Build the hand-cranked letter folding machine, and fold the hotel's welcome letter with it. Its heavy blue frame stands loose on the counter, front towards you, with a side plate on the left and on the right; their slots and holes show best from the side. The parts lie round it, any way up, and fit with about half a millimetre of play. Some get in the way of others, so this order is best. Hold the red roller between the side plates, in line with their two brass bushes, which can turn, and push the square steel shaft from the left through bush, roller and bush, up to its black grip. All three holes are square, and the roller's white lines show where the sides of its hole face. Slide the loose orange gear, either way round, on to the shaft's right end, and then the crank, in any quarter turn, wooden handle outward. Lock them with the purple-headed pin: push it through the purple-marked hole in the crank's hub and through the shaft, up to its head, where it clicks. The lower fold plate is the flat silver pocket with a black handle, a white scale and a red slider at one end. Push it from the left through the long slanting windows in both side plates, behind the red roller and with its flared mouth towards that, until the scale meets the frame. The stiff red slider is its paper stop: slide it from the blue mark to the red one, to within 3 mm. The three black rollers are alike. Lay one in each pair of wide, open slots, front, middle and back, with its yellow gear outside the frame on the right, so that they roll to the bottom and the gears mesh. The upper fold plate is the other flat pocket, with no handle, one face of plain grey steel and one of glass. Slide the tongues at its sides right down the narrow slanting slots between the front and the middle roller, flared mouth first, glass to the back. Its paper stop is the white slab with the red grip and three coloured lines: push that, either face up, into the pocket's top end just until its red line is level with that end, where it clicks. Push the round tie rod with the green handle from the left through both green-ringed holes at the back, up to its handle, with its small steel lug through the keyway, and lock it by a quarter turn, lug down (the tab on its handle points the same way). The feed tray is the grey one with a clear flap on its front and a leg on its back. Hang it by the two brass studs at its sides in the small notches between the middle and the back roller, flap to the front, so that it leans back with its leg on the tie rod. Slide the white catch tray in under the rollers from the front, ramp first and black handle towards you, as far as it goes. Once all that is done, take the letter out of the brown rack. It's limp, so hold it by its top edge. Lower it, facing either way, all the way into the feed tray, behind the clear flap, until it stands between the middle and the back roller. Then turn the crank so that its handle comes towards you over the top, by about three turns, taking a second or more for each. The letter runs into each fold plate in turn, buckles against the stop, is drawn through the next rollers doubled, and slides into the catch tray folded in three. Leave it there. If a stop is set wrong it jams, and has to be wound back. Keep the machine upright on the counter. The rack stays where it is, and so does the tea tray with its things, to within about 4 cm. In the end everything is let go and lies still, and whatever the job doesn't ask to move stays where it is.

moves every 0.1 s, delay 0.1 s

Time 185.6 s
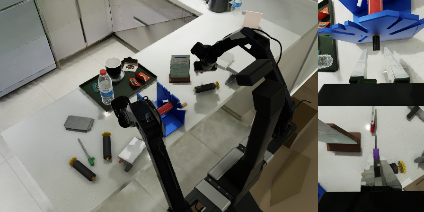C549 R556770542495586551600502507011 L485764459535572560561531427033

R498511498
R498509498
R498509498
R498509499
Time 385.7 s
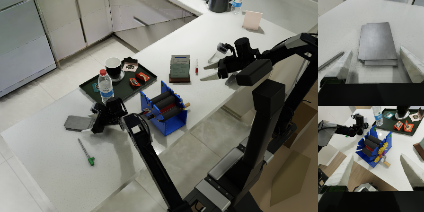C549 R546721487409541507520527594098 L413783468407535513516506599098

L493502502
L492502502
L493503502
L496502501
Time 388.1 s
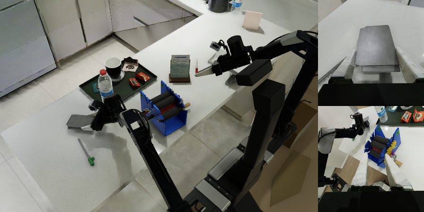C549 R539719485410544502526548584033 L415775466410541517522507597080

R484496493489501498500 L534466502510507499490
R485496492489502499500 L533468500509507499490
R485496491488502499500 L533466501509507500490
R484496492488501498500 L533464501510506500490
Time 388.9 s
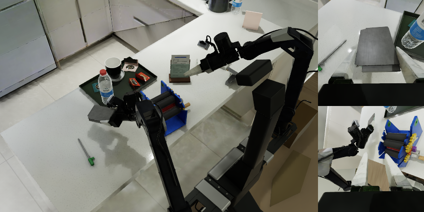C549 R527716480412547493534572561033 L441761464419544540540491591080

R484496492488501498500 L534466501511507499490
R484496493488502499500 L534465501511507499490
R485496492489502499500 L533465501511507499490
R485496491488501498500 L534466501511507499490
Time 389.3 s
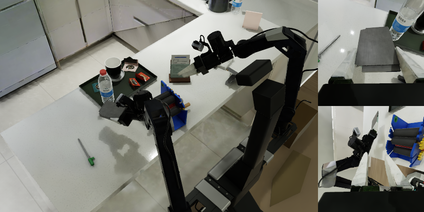C549 R521714478413547487537581546033 L455754463426544551548483586080

R484495491488501498500 L534466501511507498490
R484495493489502499500 L534467501510507498490
R491497495494500500500 L534466501511507498490
R497499497 L534466501511507498490
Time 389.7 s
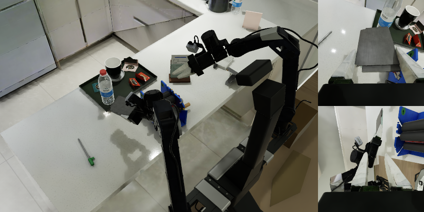C549 R516713475413547482540586532033 L468747461433543560555475579080

L534466501511507498490
L535466501511507498490
L535466501511508498490
L535466501511508498490
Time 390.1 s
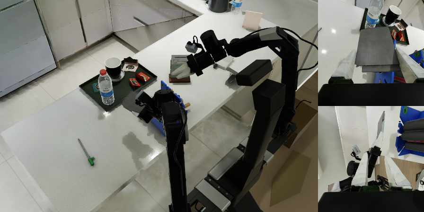C549 R515713475413546481540586531033 L481740460441541569561467572080

L534466500512507497490
L534466500512507497490
L532468500511507497490
L522473501509505498490
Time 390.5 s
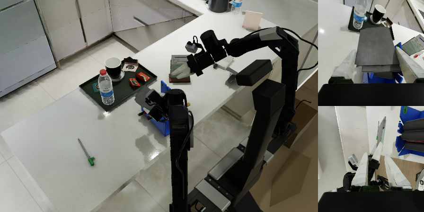C549 R515713475413546481540586531033 L494733459449537578567460563080

L518475502508504498490
L517477501508503498490
L518477501508503498490
L515478501508502498490
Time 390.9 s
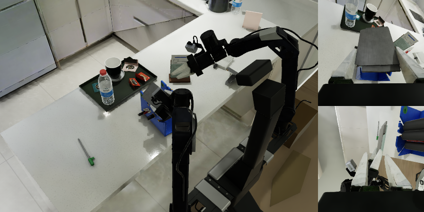C549 R515713475413546481540586531033 L501729459455536582569456557080

L511479501507502498490
L509480501507502499490
L508481501507501499490
L509481502507501498490
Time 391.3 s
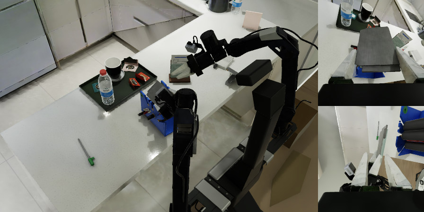C549 R515713475413546481540586531033 L505727458458534584570454554080

L508481502507501498490
L508480502507501498490
L505481502507501499490
L503483502506500499490
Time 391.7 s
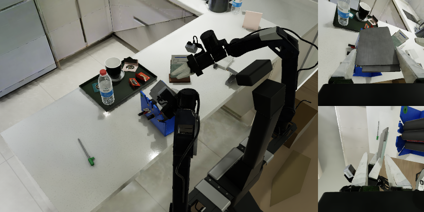C549 R515713475413546481540586531033 L507726458460533585571452552080

L501484502506500499490
L501484502506500499490
L501484502506500499490
L501484503506500499490
L501487502504500499490
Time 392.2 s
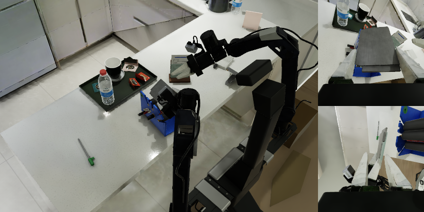C549 R515713475413546481540586531033 L507724458460532586571451551080

L501492502
L501496501
hold
hold
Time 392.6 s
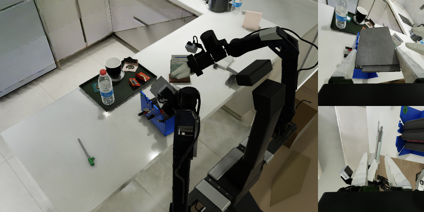C549 R515713475413546481540586531033 L508722459460530587570450550080

hold
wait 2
R490507498498501498500
R482512496496502498500
R480516495496502497500
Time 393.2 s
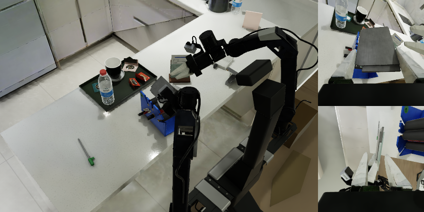C549 R513713474414547481540587529033 L508722459460530587570450550080

R483513497498502498500
R486507498499501499500
R492502500
R493501500
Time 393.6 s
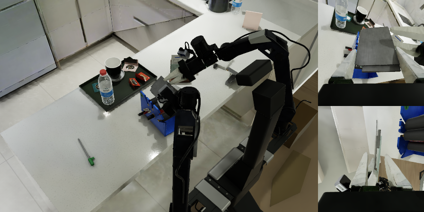C549 R507719473415549480544586526033 L508722459460530587570450550080

R493502500
R492504499
R493504499
R493502499
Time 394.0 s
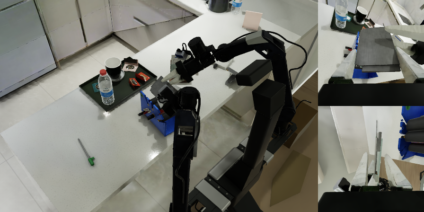C549 R505720472415550480544586526033 L508722459460530587570450550080

R492501499
R494501500
R497500501
R499499501
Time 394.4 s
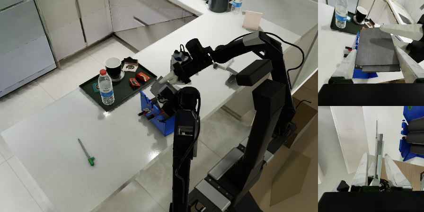C549 R503721472415550480544586526033 L508722459460530587570450550080

R499498501
R499498501
R499498501
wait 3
R500500501499501500467
R500500500499501500467
R500499500500500500482
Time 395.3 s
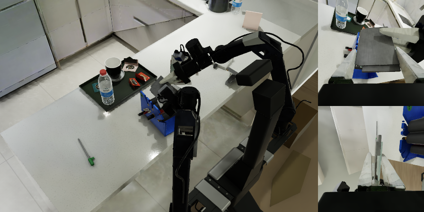C549 R503721472415550481545586524014 L507721459459529586570450550080

R500499500501499500489 L501502500
R500499500500500501489
R500499500500500501490
hold
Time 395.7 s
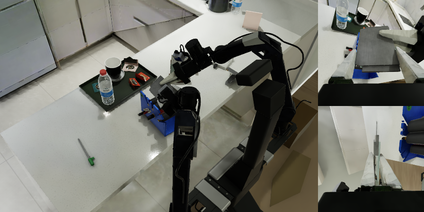C549 R503722472415550481545586525011 L507722458459530586570450551080

hold
hold
hold
L500500500501500500518
L500500500501500500518
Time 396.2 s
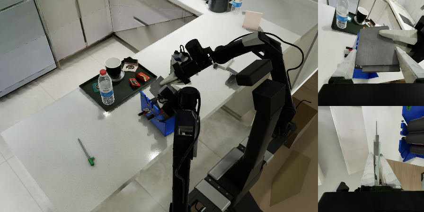C549 R503722472415550481545586525011 L507721459459528587570448550085

L500502500499500501511
R500496500 L499510498495500502500
R500491500 L500510498496500502500
R500491500 L500507499
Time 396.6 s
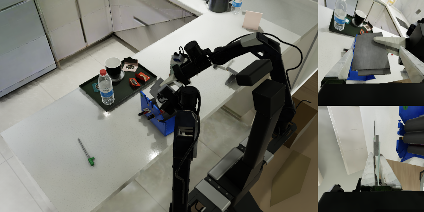C549 R503724472416551481546585525011 L507719459460526588570447548096

R500492500 L504502490
R499496500 L508498482
L509493480
L505494488
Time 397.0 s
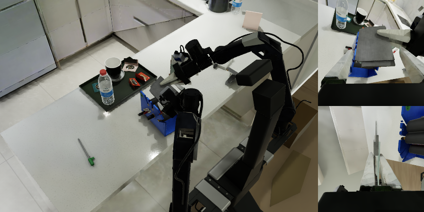C549 R503722472415550481545586525011 L510719454460528587571449549096

L503497490
L503498489
L504498489
L504496491
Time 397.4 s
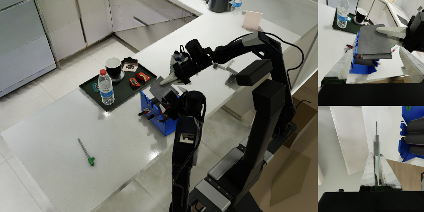C549 R503722472415550481545586525011 L511718451460528587571449549096

L503498492
L503498492
L502498492
L502498493
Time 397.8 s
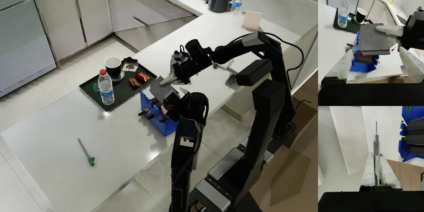C549 R503722472415550481545586525011 L513717448460528587571449549096

L501499495
L500500497
hold
hold
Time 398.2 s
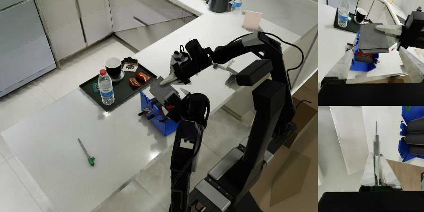C549 R503722472415550481545586525011 L513717447460528587571449549096

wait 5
R502501498506496499490 L499485500499500494500
R503503496512492498490 L497470499499501488500
R503503496509494497490 L497466501502501491500
R503504496510493497490 L489484499503500489500
R504505496515490497490 L486507497500501483500
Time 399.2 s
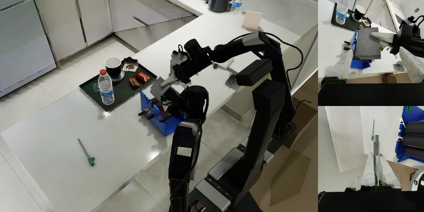C549 R503723471418554480543581540011 L513709446465533588564440548096

R505505495516490496490 L480517494498500482500
R505505494516490496490 L480516493498500483500
R505505494516489496490 L480517493499500483500
R505505494515489496490 L479518493499500482500
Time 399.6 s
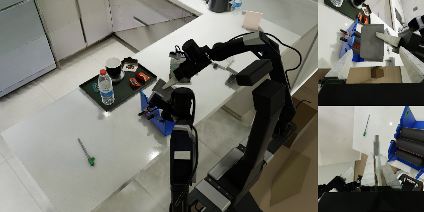C549 R505724469423561481538566564011 L508714445478542588548426547096

R505506495515490496490 L479519493499500482500
R505506495516490496490 L478516494499500482500
R505506494517489496490 L479517494499500482500
R505506494516489496490 L478518494499500482500
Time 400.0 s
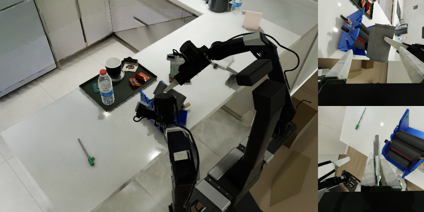C549 R507726467429569486527545585011 L500722442494547588525415547096

R506506494516489496490 L479520494499500482500
R506506494516489496490 L479520494499500482500
R506506494516490496490 L479519494499500482500
R506506494516490496490 L478520494498500482500
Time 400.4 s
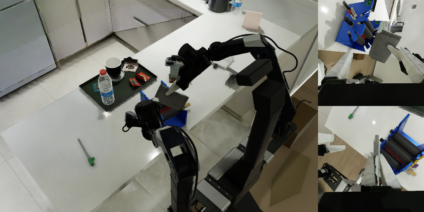C549 R508727465433574491515525596011 L495728440507547588506412547096

R506506494517489496490 L478520494498500482500
R506506494517489495490 L479519494499500481500
R506507495516489495490 L479518494499500481500
R506507495516489496490 L479519494499500482500
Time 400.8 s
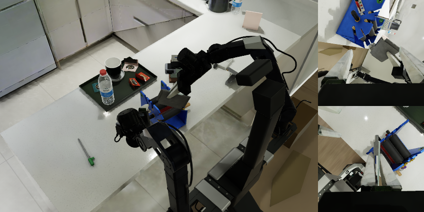C549 R510729462437578498499502600011 L489735437522545587483414549096

R507507496517490496490 L485512497499499489500
R508507495517490495490 L491505500499499497500
R508508494517489495490 L497498501
R507508495517489495490 L498498501
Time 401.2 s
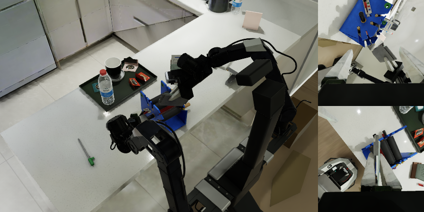C549 R511730460440579507483479596011 L484739436527543586472418550096

R507509496517489495490
R507510496518489495490
R508513496518490496490
R507514496518490496490
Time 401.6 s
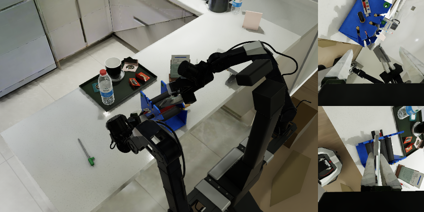C549 R512732458441579516467458584011 L484739436528543586472418550096

R507516498513492496490
R505515501509495497490
R504514504507497498490
R504512504506498498490
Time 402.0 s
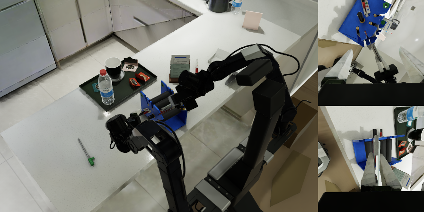C549 R513737457441578522457447573011 L484739436528543586473418550096

R504510503505498498490
R504509503505498498490
R504510503505499498490
R504510503505499498490
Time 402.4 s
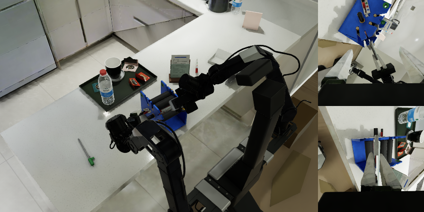C549 R513741457441577523455444569011 L484739436528543586473418550096

R504509503505499498490
R504507503504499498490
R504505503503500498490
R504504503
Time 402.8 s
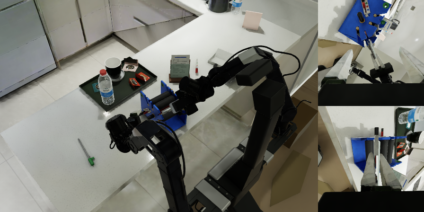C549 R513742457440576525453442567011 L484739436528543586473418550096

R503503503
R503503504
R503503504
R503503503
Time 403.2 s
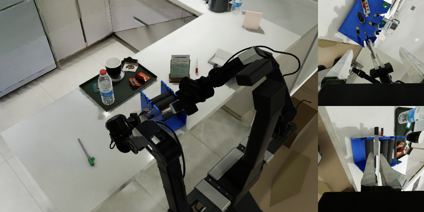C549 R514743457441576526453441566011 L484739436528543586473418550096

R503502502
R502502501
hold
hold
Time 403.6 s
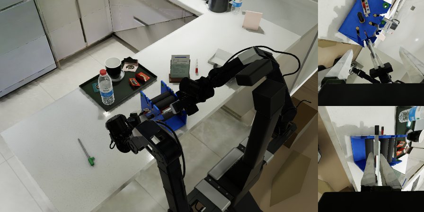C549 R514743457442577527453441566011 L484739436528543586473418550096

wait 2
R498502502499500501490
R497504504
R496505504498499501490
R495505506
R496505506
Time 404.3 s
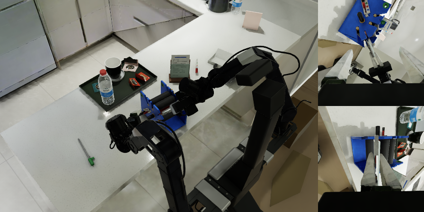C549 R513745458441577525452442566011 L484739436528543586473418550096

R497505505
R498504504
R497504504
R497504503
